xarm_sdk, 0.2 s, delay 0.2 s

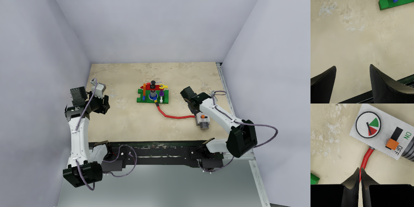R 252 -247 126, 39 -44 -80, -88 -45 -18, 0. L 238 304 219, 67 -26 -70, -36 -93 1, 56. Camera -163 8 966, 48 0 -88, -1 -100 -1
right.set_servo_cartesian([252.4, -246.9, 126.1, -167.2, -34.4, -70.4])
right.set_gripper_position(0)
left.set_servo_cartesian([237.8, 303.6, 218.6, 179.2, -45.9, -20.2])
left.set_gripper_position(540)

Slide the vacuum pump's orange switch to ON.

right.set_servo_cartesian([223.3, -285.0, 128.3, -172.8, -38.7, -78.6])
left.set_servo_cartesian([237.7, 303.5, 218.6, 179.3, -45.9, -20.3])
left.set_gripper_position(546)
